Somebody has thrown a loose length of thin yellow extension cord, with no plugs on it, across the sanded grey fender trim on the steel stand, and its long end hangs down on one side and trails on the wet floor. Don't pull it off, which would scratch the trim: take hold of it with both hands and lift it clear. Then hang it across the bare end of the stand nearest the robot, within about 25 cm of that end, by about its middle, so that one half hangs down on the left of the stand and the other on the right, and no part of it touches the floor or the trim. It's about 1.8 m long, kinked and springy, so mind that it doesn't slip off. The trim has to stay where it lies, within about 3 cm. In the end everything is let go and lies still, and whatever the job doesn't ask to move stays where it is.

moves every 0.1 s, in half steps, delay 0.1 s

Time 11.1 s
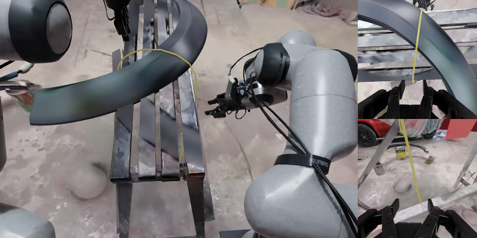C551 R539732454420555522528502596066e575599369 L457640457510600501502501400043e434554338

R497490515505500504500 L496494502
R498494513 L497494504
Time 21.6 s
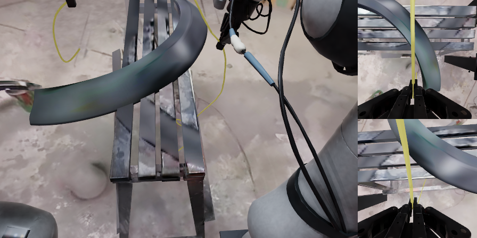C551 R536630429471596499500502600006e560532315 L428595424505600497506497400006e424533307

R497500418505500488494 L492512409509498491494
R498500417505500488494 L492514409508498489494
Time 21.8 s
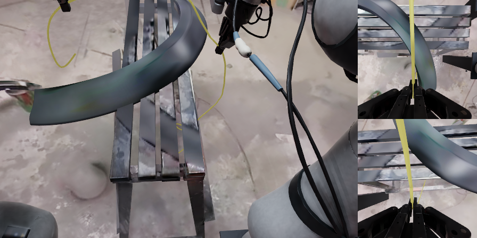C551 R535630423473596498499502600006e561531310 L426594417506600497506497400006e423530300

R497502415504500486494 L491516407508498489494
R495502407504500486494 L489516399507500487494
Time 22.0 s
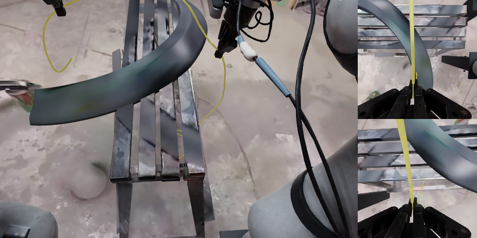C551 R534630420474597498498501600006e561530306 L425594413506600497506497400006e422529295

R496502425505502488494 L493514420508500489494
R494500421505502488494 L493516415509498486494
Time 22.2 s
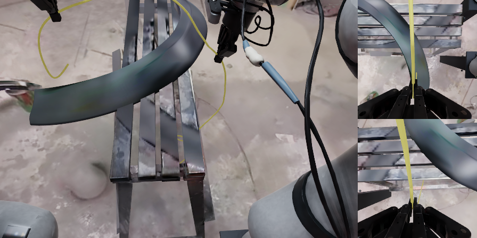C551 R533631413477597497497502600006e562529301 L423595405508600497506496400006e421528288

R497502418505500488494 L493518411510498485494
R494504408506500486494 L491522403509498484494
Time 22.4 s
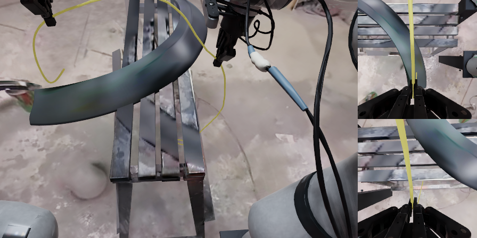C551 R532631409479598497497502600006e563528297 L422595400509600497506496400006e421528282

R497502427505500488494 L496520420510498485494
R491502425507500487494 L493524420509498484494
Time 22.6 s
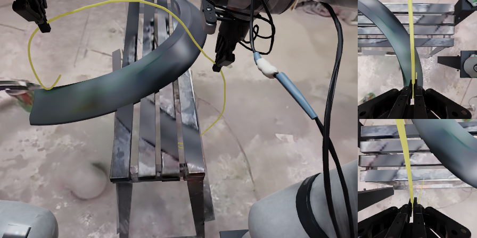C551 R531631403481598497496502600006e564528293 L420595394510599496506496400006e420528277

R491504423507500487494 L492530418509498484494
R487508416506500486494 L486538410510498481494
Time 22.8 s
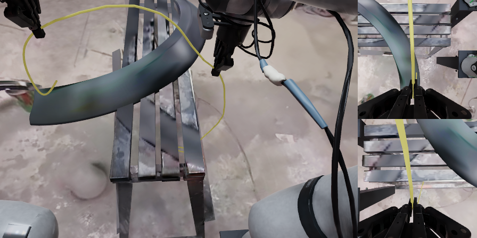C551 R530632399483598497495502600006e565528289 L418596389512599497506496400006e420528271

R491506432507502487494 L493534429509498484494
R490506435507502487494 L491542432510498481494
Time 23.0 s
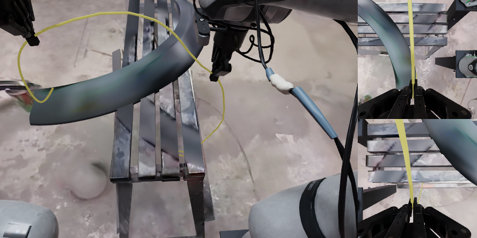C551 R528632393485599496494503600006e565528285 L416598383514599496505496400006e419529266

R485508435507502487494 L489552433512498480494
R481512431509500486494 L484564432511498478494
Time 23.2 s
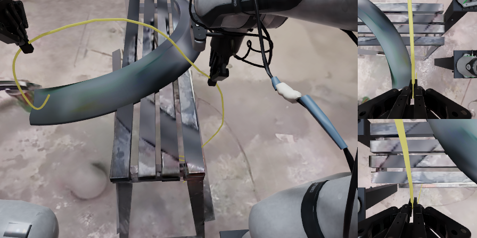C551 R527633389487599496494503600006e566528281 L414599378517599497505496400006e418530261

R487510446508500489494 L491554446510498481494
R485510451507500487494 L491562453511498478494
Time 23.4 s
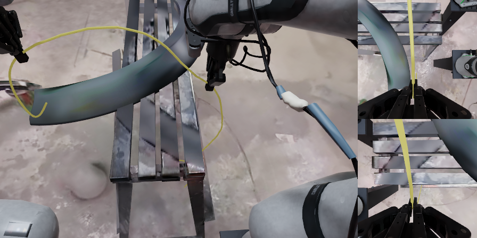C551 R524634385489599496494503600006e566529279 L411603373520598497505496400006e418531257

R483510457507502487494 L490570460511498478494
R476514456509502486494 L484584461510498476494
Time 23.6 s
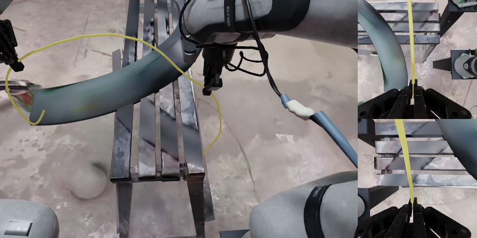C551 R523634382491600497493503600006e566529276 L409606370523597497505496400006e417532254

R484512466508502489494 L491570471509496479494
R481512469508502489494 L491574475511496478494
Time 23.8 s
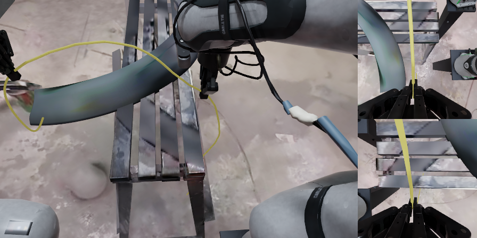C551 R520635379494600497493503600006e566529275 L406611367527596497505496400006e417533253

R480512472507502487494 L491576480511496478494
R476514472509502486494 L485588481510496476494
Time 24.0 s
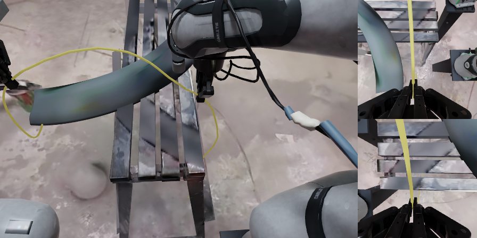C551 R518636377495600497493503600006e566529275 L403616365530595497505496400006e416533252

R481512478508502489494 L494572485509496479494
R481514481508502489494 L493576490509496479494
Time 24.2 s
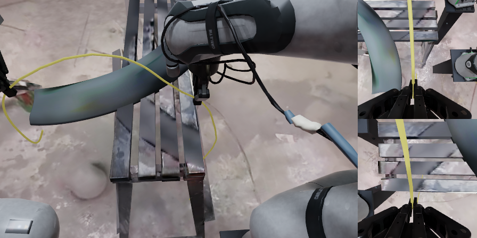C551 R516637375498600497493503600006e565529274 L401621363534594498505496400006e415533252

R480516484508502489494 L491582496509496479494
R475518484507502487494 L486594496508496477494
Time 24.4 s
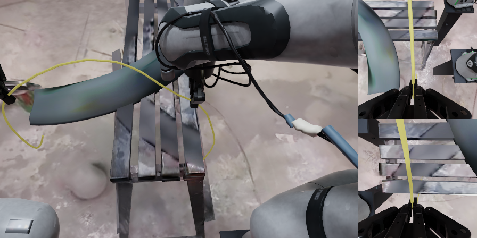C551 R514638373499600497493503600006e565529274 L399625362537593499504497400006e414533253

R480516488506502490494 L492580498506496481494
R479518491506502490494 L493584499506496481494
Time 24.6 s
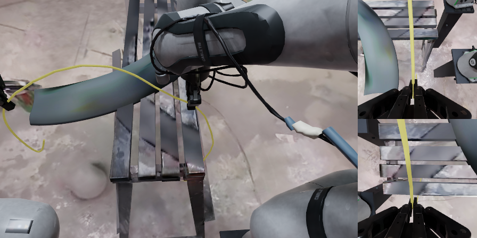C551 R512639371501600498493502600006e565529274 L396631361541591500504498400006e413533255

R476520493506502490494 L494588501506496481494
R471522493507502487494 L491598500506496478494
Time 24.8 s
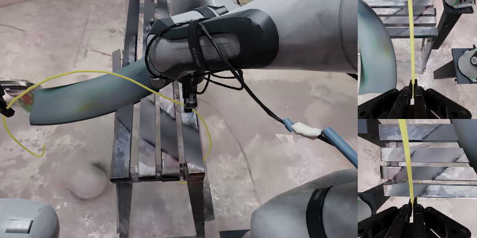C551 R510640370503600498493502600006e564529275 L394635360545590500504498400006e412532258

R477518494506502490494 L496582502505496484494
R473516496506502490494 L497586504505496484494
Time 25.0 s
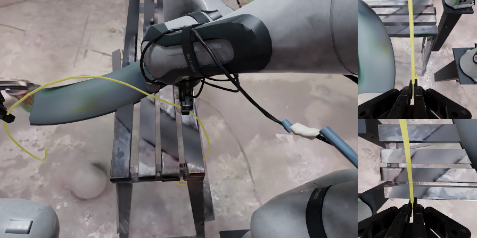C551 R508641369505600498493502600006e563529276 L392641359548587500504498400006e411531262

R472514499506502490494 L501590506505496484494
R468514499507502487494 L498602505504494482494
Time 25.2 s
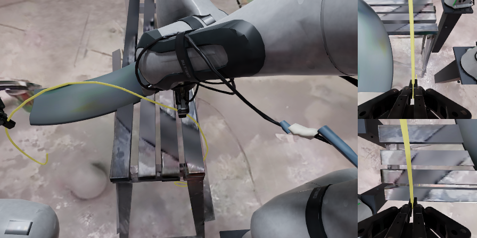C551 R506642368506600498493502600006e563529276 L391645358551586500504498400006e410530265

R474512503506500490494 L500586504503494485494
R472512504506500490494 L499592503502494487494
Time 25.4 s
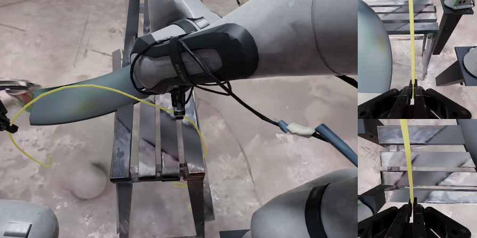C551 R504644367508600499493502600006e561529278 L390652358555583502504499400006e409530273

R471514504506502490494 L500596504502496487494
R468516504506502490494 L499604507501496486494
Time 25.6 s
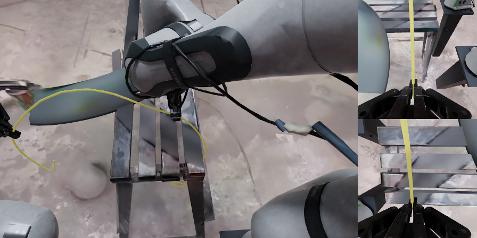C551 R502645367510600499493502600006e560529279 L390657358559581502504500400006e408529280

R472512504504502491494 L497586506500496491494
R471514504505502493494 L495594503498496492494
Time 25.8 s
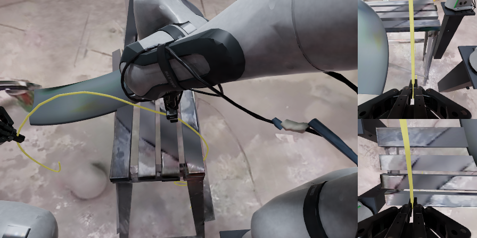C551 R500646366512599499493502600006e559528281 L391663358562578504504501400006e408530288

R470514507506502490494 L499596503498496492494
R467516506506500490494 L503602501498496488494
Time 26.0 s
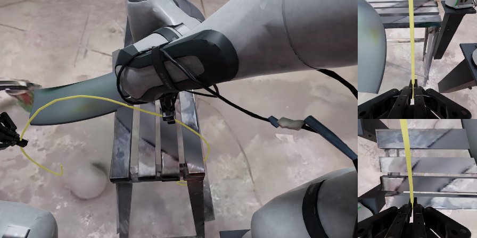C551 R498647366513599499493502600006e558528283 L390669359563577504504501400006e409531298

R472512506505500493494 L505582497497496490494
R472512506505500493494 L507588496496496488494
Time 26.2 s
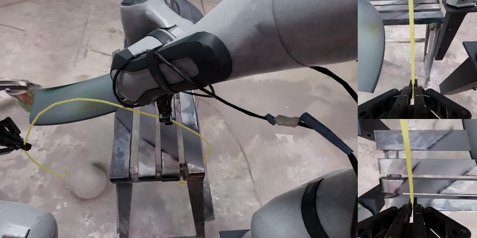C551 R496648365515599499493502600006e557528285 L390675359565576504504501400006e410534307

R473512508505502493494 L508590498498496488494
R470514507506502490494 L512596501500494484494
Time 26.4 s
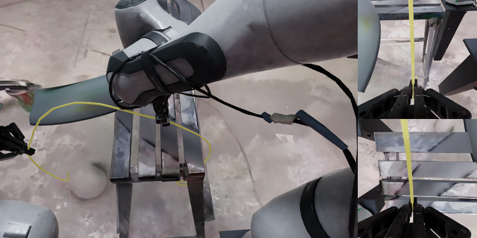C551 R495649365516599499493502600006e556528287 L391681358567574502503500400006e409537315

R474512507507502492494 L505576502503492489494e397536508
R473512505505502493494 L505582502503492489494e386542500
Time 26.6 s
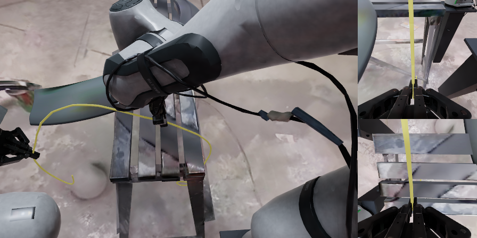C551 R493650365517599499493502600006e554528288 L392687359570571501503499400006e403540318

R473512505505502493494 L508590498501494490494
R472512506506500490494 L512598496500496491494
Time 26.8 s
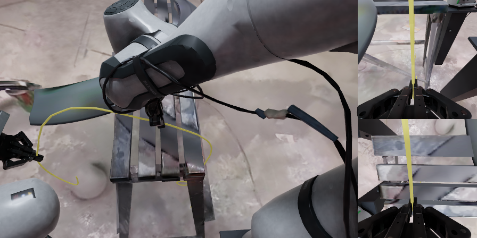C551 R491651365518598499493502600006e553529290 L393692359573569503505500400006e394544318

R476510506507500492494 L509580495499498494494
R476510506504500491494 L514584497499498494494
